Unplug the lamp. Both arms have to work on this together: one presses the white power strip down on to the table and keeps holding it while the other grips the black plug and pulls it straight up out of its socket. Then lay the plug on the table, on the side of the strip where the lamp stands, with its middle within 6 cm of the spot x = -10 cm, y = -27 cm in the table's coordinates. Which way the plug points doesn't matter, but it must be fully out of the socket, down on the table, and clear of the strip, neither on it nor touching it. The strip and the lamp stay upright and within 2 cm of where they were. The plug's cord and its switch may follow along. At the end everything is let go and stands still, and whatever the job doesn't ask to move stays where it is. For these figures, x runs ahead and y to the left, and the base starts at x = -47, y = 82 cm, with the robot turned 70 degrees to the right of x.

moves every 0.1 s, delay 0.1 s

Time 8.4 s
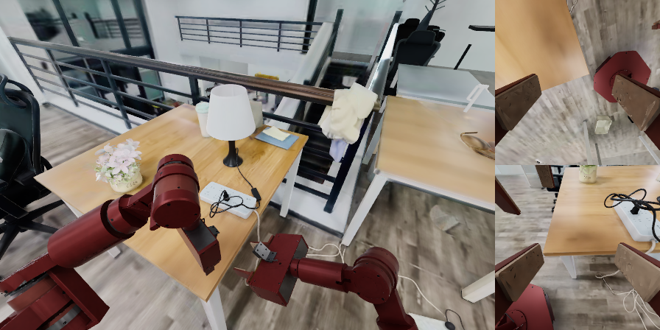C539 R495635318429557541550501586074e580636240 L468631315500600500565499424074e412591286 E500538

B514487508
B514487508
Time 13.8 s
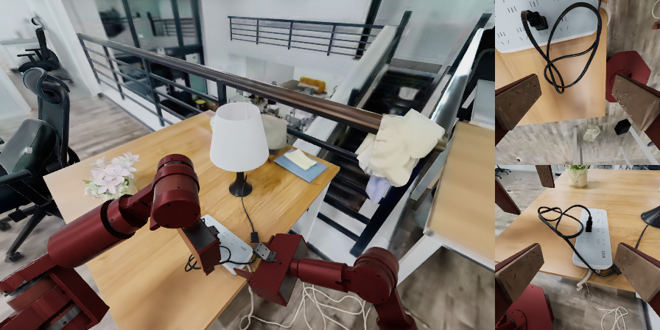C539 R495635318429557541550501586074e580636240 L468631315500600500565499424074e412591286 E500538

B514487508
B514487509
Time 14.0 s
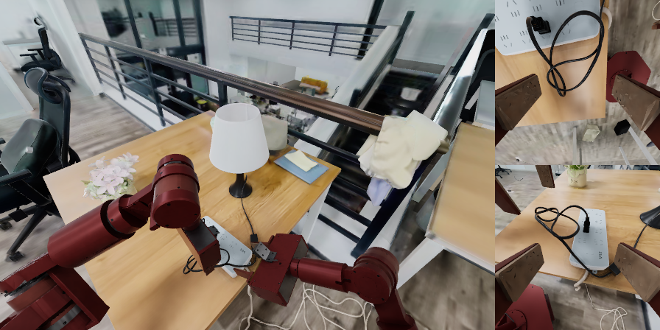C539 R495635318429557541550501586074e580636240 L468631315500600500565499424074e412591286 E500538

B514487509
B514487508
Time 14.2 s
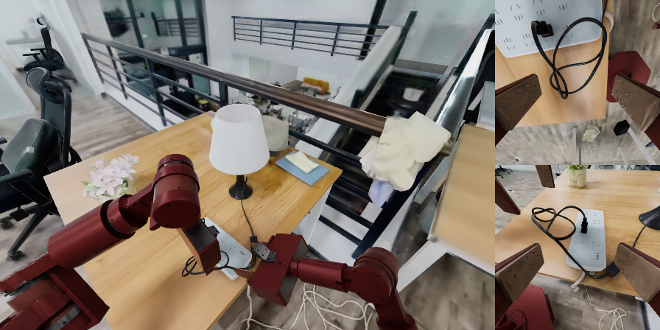C539 R495635318429557541550501586074e580636240 L468631315500600500565499424074e412591286 E500538

B514487508
B514487508
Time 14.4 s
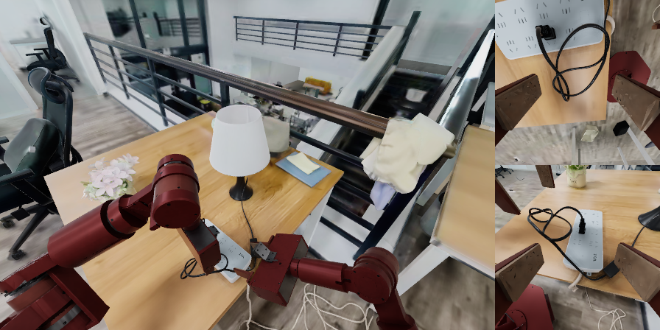C539 R495635318429557541550501586074e580636240 L468631315500600500565499424074e412591286 E500538

B514487508
B514487509
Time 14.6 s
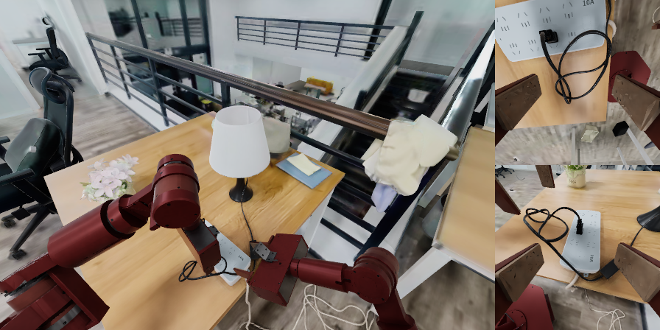C539 R495635318429557541550501586074e580636240 L468631315500600500565499424074e412591286 E500538

B514487509
B514487508
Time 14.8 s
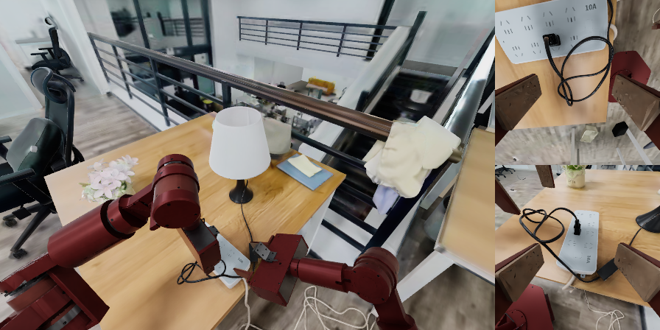C539 R495635318429557541550501586074e580636240 L468631315500600500565499424074e412591286 E500538

B514487508
B514486508
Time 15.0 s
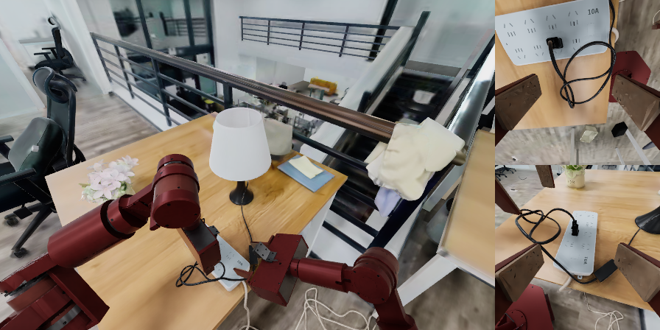C539 R495635318429557541550501586074e580636240 L468631315500600500565499424074e412591286 E500538

B514486508
B514486509
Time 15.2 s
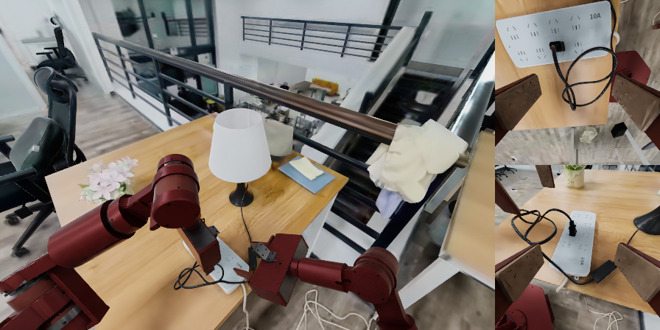C539 R495635318429557541550501586074e580636240 L468631315500600500565499424074e412591286 E500538

B514487509
B514487508
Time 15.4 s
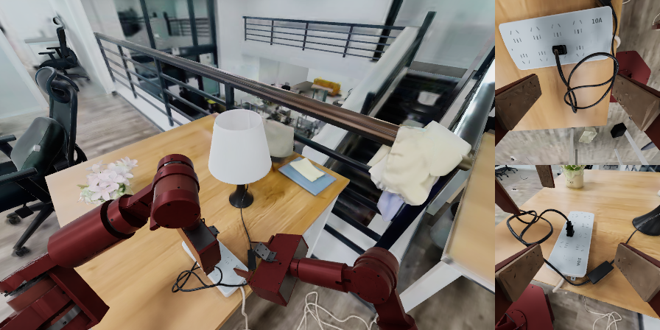C539 R495635318429557541550501586074e580636240 L468631315500600500565499424074e412591286 E500538

B514487508
B513487509
